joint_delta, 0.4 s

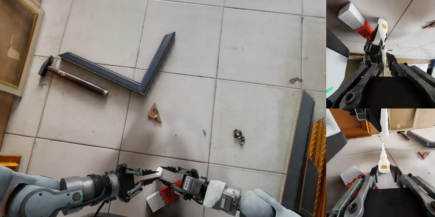R joints -54 56 -48 60 16 38 -18, 183 12 28, 13 91 -39, 99 -15 0, 33. L joints 11 -44 107 -103 141 14 25, 183 24 119, 24 -73 -64, 95 31 1, 13. Camera 248 0 737, 20 6 -98, 17 -99 -2

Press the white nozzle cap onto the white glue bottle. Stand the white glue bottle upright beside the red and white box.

R500500500500500500500467 L508494499514500508499487
